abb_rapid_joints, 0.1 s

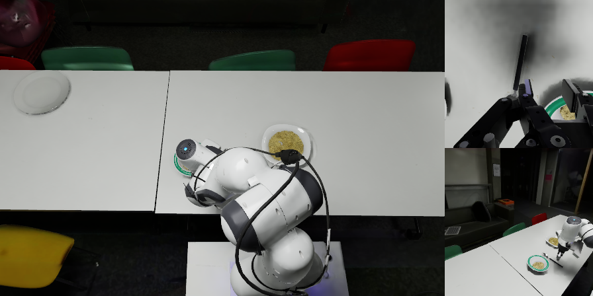R joints 10 3 18 -149 -33 149 47, 400 186 118, 16 -21 -97, -17 96 -23, 40. Camera -121 142 1363, 46 1 -89, 0 -100 -1
MoveAbsJ [10.3,2.8,18.4,-148.6,-32.6,149.5,46.9], vmax, fine, tool0;
g_MoveTo 40.2;

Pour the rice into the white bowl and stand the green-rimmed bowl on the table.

MoveAbsJ [20.2,15.1,21.8,-134.1,-50.2,131.6,61.2], vmax, fine, tool0;
g_MoveTo 40.0;
